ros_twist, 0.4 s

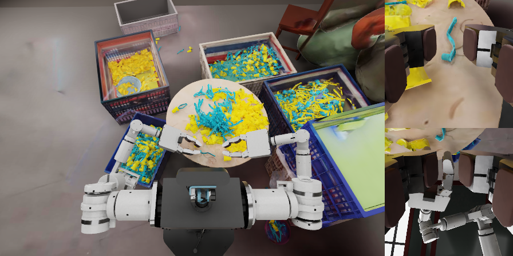R 374 -165 132, 5 84 -54, -100 1 -7, 34. L 410 -6 47, -18 -88 -43, -98 20 0, 43. Camera -102 27 1354, 46 1 -89, 0 -100 -1

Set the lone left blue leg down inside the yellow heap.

right_twist: {linear: {x: 0.000, y: 0.000, z: 0.000}, angular: {x: 0.00, y: 0.00, z: 0.00}}
right_gripper: {position: 0.033}
left_twist: {linear: {x: -0.014, y: -0.046, z: -0.029}, angular: {x: 0.00, y: 0.01, z: -0.08}}
left_gripper: {position: 0.040}
